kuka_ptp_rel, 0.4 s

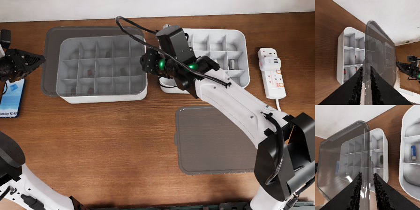R joints 31 110 86 -19 -10 44, 449 51 171, 53 53 -66, 4 -80 -60, 21. L joints 31 120 105 -59 56 10, 456 368 190, 56 -63 -54, -5 -67 74, 17. Camera 66 24 793, 36 0 -93, -4 -100 -1

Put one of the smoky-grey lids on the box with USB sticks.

R: PTP_REL {A1 -1.71, A2 6.89, A3 3.71, A4 2.06, A5 -0.87, A6 -0.78}
R: GRIP(19.9)
L: PTP_REL {A1 -1.38, A2 6.01, A3 2.85, A4 5.14, A5 -0.87, A6 -2.87}
L: GRIP(15.3)
